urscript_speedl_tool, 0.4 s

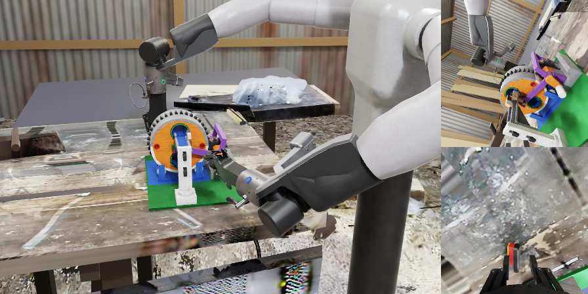R -182 494 1374, -2 100 3, 93 2 -38, 28. L -18 403 966, -51 5 86, 37 91 17, 17. Camera 531, 0 36 93, 100 0 0

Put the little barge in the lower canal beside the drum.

speedl(in_tool([-0.001, -0.015, 0.007, 0.08, 0.01, 0.01]), a=5) # right
rq_move(153) # right
speedl(in_tool([0.000, 0.000, 0.000, 0.00, 0.00, 0.00]), a=5) # left
rq_move(198) # left
